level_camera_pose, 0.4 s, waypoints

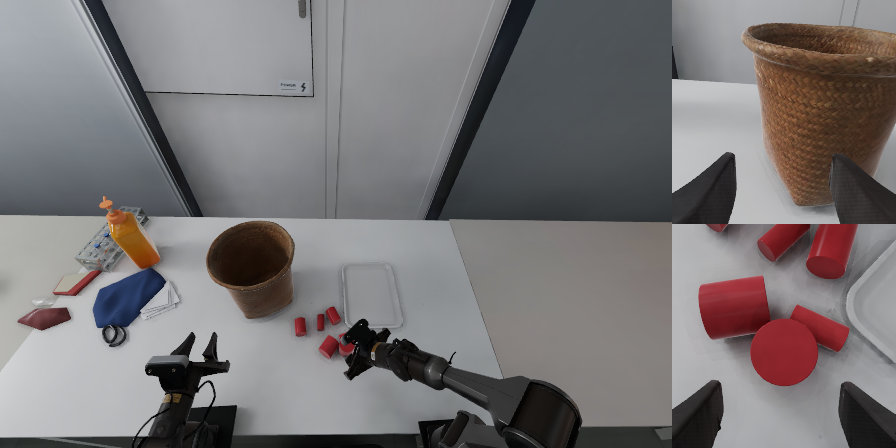R 83 816 268, -37 86 36, 70 0 71, 66. L -302 685 250, 0 15 99, 100 -4 1, 53. Camera 897, 2 73 68, 100 -3 0
R521704317463586536570500571066 L425671312500515599600496501053

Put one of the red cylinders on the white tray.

R515716323468589532571500571067 L425671312500515599600496501054
